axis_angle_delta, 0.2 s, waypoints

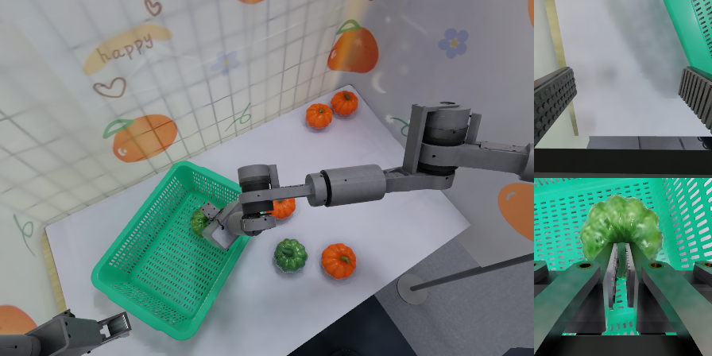R 504 157 75, 44 18 -88, 34 -94 -2, 7. L 376 435 143, 1 0 -100, -2 -100 0, 81. Camera 239 162 775, 39 -23 -89, -52 -86 0

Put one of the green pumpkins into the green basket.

right position: 0.0 -0.1 -0.2; rotation: -0.06 -0.29 0.96 0.3; gripper: 2.9
